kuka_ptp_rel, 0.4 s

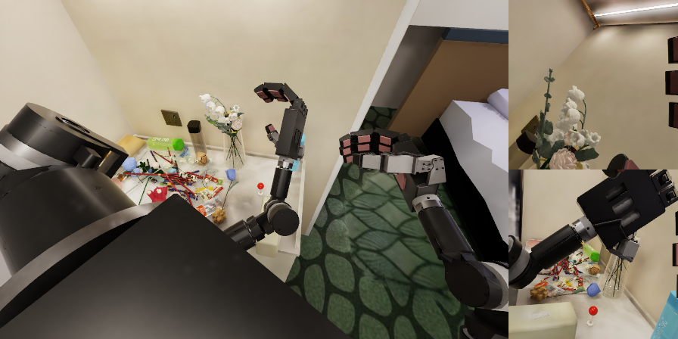R joints 136 -100 -111 -86 19 42 60, 545 75 414, 10 83 54, 54 41 -73, 83, tips -31 89 164, -3 175 199, -8 199 174, -6 219 146. L joints 62 108 111 73 138 -49 148, 582 373 383, 81 52 -29, 0 -49 -87, 73, tips -25 -98 157, -11 -172 181, -18 -195 157, -18 -212 127. Torso joints 26. Base. Head 39 49. Camera 99 40 787, 51 41 -75, 63 -78 0

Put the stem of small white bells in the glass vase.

END
